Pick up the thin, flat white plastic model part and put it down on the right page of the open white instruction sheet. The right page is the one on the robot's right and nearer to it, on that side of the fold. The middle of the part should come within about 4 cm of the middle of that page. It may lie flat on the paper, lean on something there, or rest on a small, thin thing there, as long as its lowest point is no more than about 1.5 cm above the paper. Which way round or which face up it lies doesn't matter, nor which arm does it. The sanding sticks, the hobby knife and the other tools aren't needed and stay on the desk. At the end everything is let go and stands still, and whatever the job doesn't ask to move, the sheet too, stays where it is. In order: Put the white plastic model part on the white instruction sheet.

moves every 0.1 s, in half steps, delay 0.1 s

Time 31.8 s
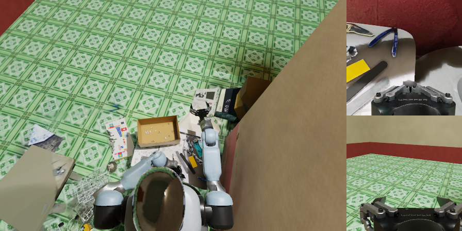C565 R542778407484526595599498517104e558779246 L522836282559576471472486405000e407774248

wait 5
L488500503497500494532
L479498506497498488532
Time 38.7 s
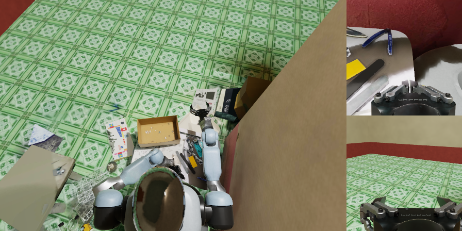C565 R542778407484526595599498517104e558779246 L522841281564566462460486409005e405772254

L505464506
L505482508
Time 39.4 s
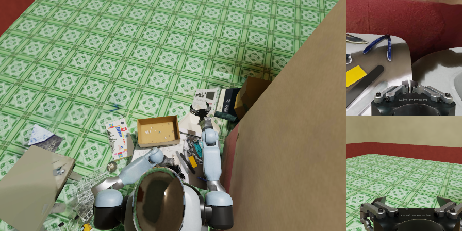C565 R542778407484526595599498517104e558779246 L522836281564566462460486409005e404771254

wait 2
L494494515500490500500
L487490528502482500500
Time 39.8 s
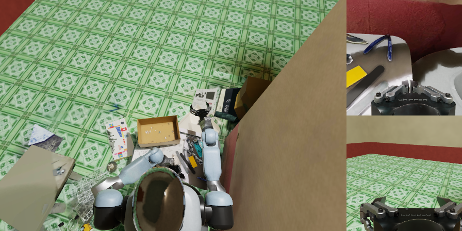C565 R542778407484526595599498517104e558779246 L522836282565566462461486409005e404771254

L476488541504474502500
L473486549504468502500
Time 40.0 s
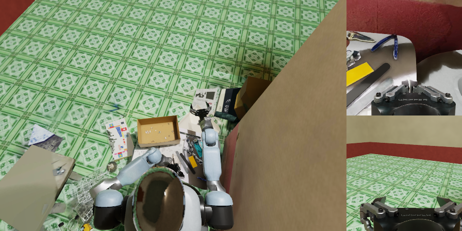C565 R542778407484526595599498517104e558779246 L520835286567567468468487406005e401771251

L470488554504466500500
L469492552504466500500
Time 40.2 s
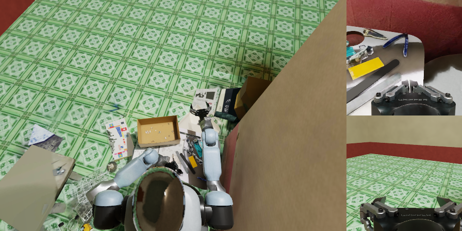C565 R542778407484526595599498517104e558779246 L518833291570567478480489403005e399770247

L467494552504464502500
L469494552504464502500
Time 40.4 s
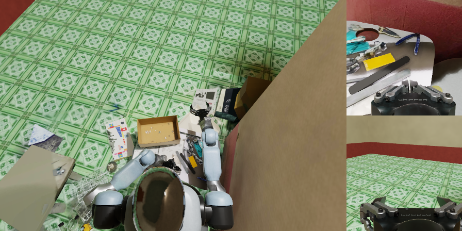C565 R542778407484526595599498517104e558779246 L514833297572568488492490401005e397769243

L469496552504466500500
L470498554504466500500
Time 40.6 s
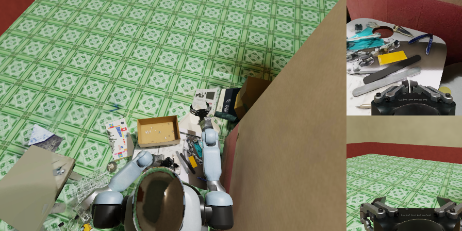C565 R542778407484526595599498517104e558779246 L511832303573568498505492400005e396769238

L468502554504466502500e514506446
L469502552504466500500e522508445
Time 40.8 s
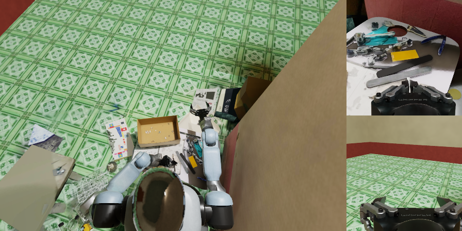C565 R542778407484526595599498517104e558779246 L508832309572568508517494402005e396769233

L471502551504464500500
L469506552504464500500
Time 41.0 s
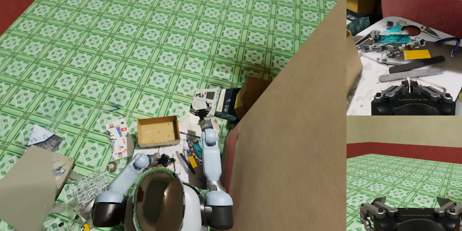C565 R542778407484526595599498517104e558779246 L504832315571568519529496404005e398770228

L473510551504466500500
L473514547502468500500
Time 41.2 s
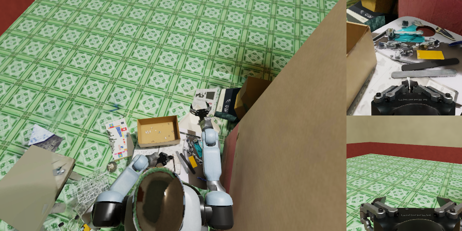C565 R542778407484526595599498517104e558779246 L501833322567568531544498410005e402771223

L483512528500480500500
L486516520500484500500
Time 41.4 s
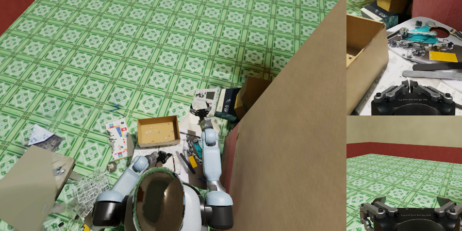C565 R542778407484526595599498517104e558779246 L499834325565568536550498413005e404772221

L488520521502482500500e537510474
L490522517502484500500e539508472
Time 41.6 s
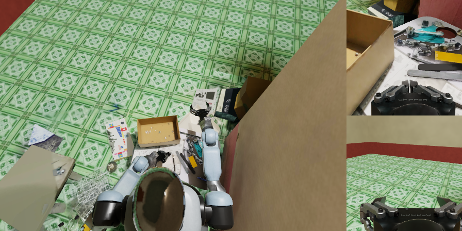C565 R542778407484526595599498517104e558779246 L497835328562567540555499416005e406772219

L491518513500486500500
L493516509500492500500
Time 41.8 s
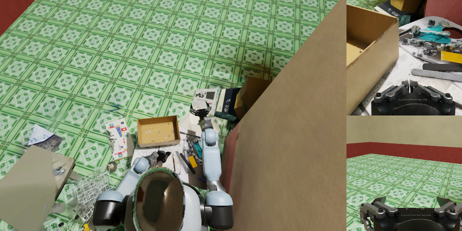C565 R542778407484526595599498517104e558779246 L497837329560567544559500419005e410773217

L498516504
L496518502
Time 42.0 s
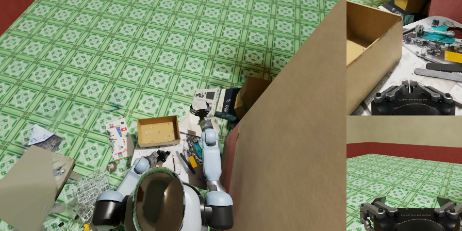C565 R542778407484526595599498517104e558779246 L496838330559567545560500420005e411773216

L498514504
L498510504
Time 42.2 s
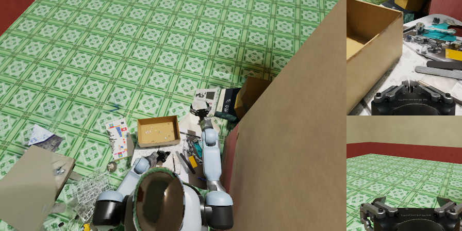C565 R542778407484526595599498517104e558779246 L496840330559567545561500420005e411773216

L500510502
L502512500
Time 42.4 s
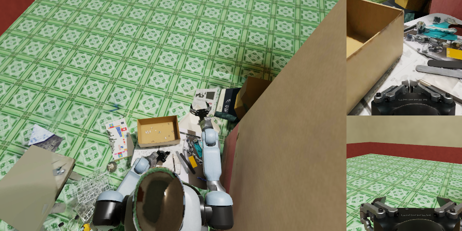C565 R542778407484526595599498517104e558779246 L495841330559567545561500420005e411773217

L502508500
hold
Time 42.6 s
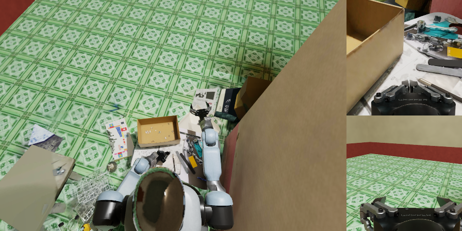C565 R542778407484526595599498517104e558779246 L495842330559567545561500421005e411774217

hold
hold
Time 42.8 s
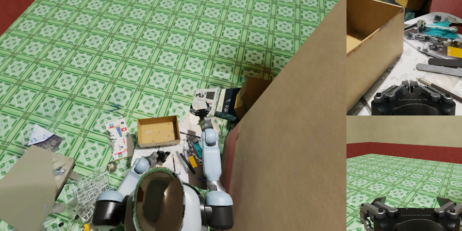C565 R542778407484526595599498517104e558779246 L495842330559567545561500421005e411774217

hold
L502500500500500500514
L500500500500500500514
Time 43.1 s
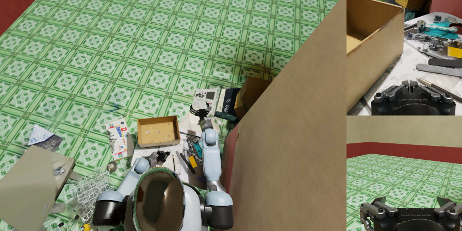C565 R542778407484526595599498517104e558779246 L495842330559567545561500421006e411774217

L500500500500500500510
hold
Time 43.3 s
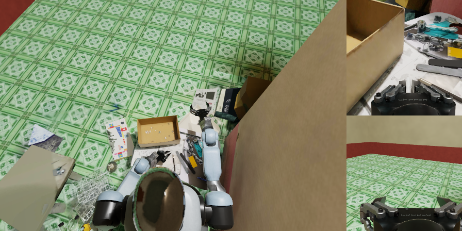C565 R542778407484526595599498517104e558779246 L495842331559567545561500421016e411774217

hold
hold
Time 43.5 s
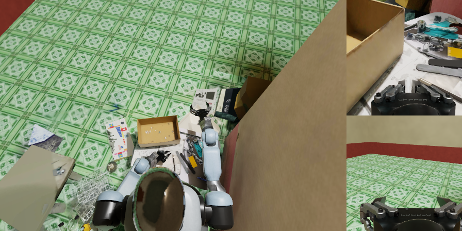C565 R542778407484526595599498517104e558779246 L495842331559567545561500421017e411774217

hold
L500486500
L500472500
L491446489504500498507
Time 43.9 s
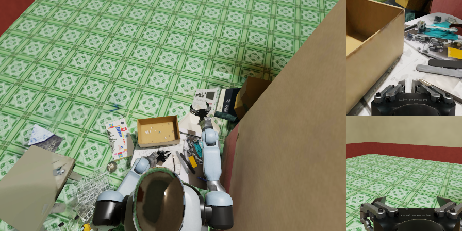C565 R542778407484526595599498517104e558779246 L496840331559567545561500421017e411773216

L475432476505500493507
L458426462505500493515
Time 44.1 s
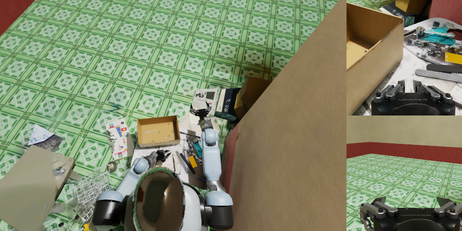C565 R542778407484526595599498517104e558779246 L495834329560565546561500421020e409772214

L447424457505500493512
L451432459505500493514
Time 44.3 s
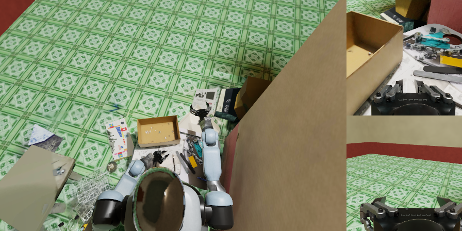C565 R542778407484526595599498517104e558779246 L490827326562563547561499421029e405769209

L456440464504500496508
L473466477502500498505
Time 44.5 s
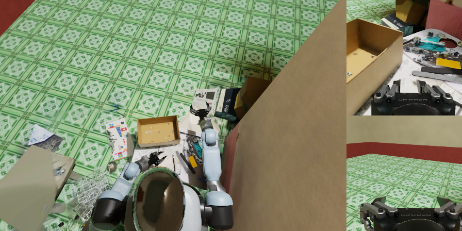C565 R542778407484526595599498517104e558779246 L486821322563561548561499421036e401765204

L489486491
hold
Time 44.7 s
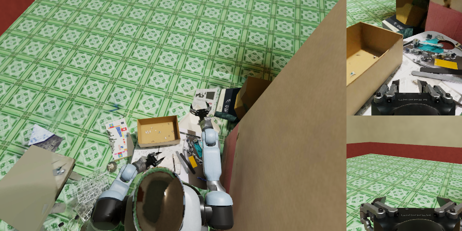C565 R542778407484526595599498517104e558779246 L484818320563560549561499421039e399762201

hold
hold
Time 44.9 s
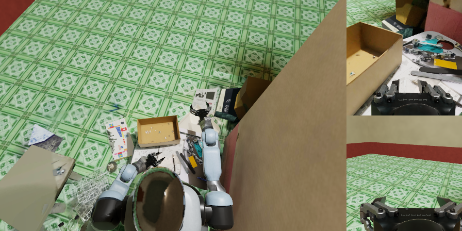C565 R542778407484526595599498517104e558779246 L484818320564560548561499421039e399762201

hold
hold
